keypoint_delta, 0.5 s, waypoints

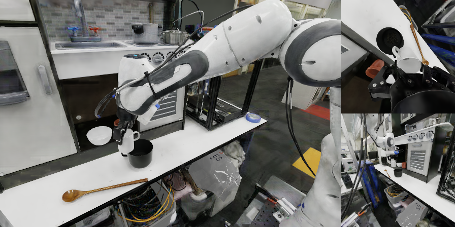R -180 432 554, -21 98 6, -25 1 -97, 69. Camera 540, 2 49 87, 100 -4 0

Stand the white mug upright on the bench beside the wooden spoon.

R428526472489500461510499538
